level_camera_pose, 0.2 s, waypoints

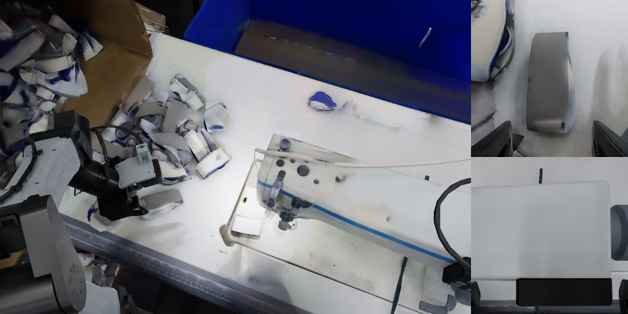R 362 503 104, 16 89 44, 94 0 -35, 98. L -196 758 270, 43 90 3, 33 -13 -94, 57. Camera 812, 0 90 43, 100 0 0
R591626276516589544594500465098 L451689317543590503533487406057

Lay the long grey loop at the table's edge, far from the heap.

R591626276516588544594500465098 L454693318543590503531488406058
